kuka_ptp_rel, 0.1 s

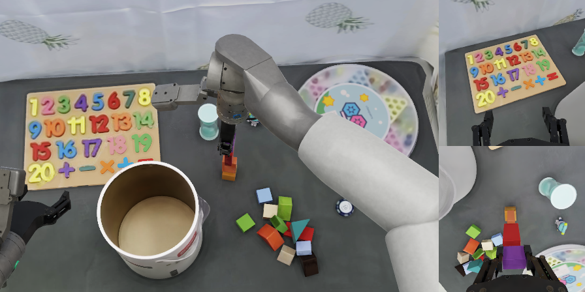R joints 89 -3 -113 -37 38 50 67, 540 -15 178, 0 3 -100, 96 -27 -1, 29. L joints 9 26 -18 -115 -10 56 -32, 463 329 195, 77 -21 -61, -26 -96 0, 72. Camera 135 41 1149, 38 -4 -92, -10 -100 0

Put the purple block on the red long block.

R: PTP_REL {A1 -0.30, A2 0.02, A3 0.09, A4 -0.19, A5 0.05, A6 0.08, A7 -0.44}
R: GRIP(16.8)
